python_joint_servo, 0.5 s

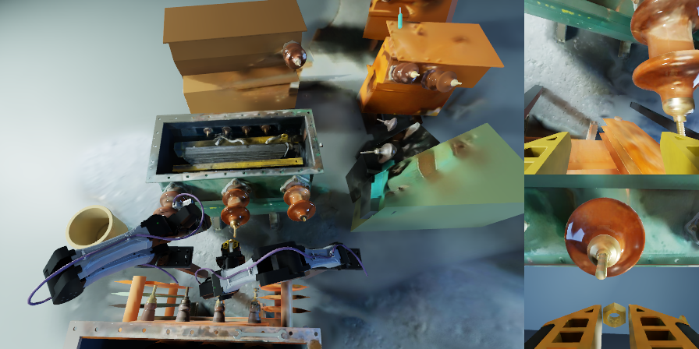R joints 104 137 86 -55 63 -74, 54 72 780, 89 9 -44, -11 99 -3, 14. L joints -53 43 17 -39 -7 -69, 122 197 805, 36 -26 -90, 24 -90 36, 57. Camera -145 -42 1767, 45 0 -89, 1 -100 1
right.servo_j([1.811, 2.390, 1.505, -0.968, 1.093, -1.288])
right.gripper.move(0.014)
left.servo_j([-0.925, 0.751, 0.301, -0.681, -0.125, -1.205])
left.gripper.move(0.057)

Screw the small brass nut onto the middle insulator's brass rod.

right.servo_j([1.812, 2.430, 1.489, -0.975, 1.101, -1.281])
right.gripper.move(0.000)
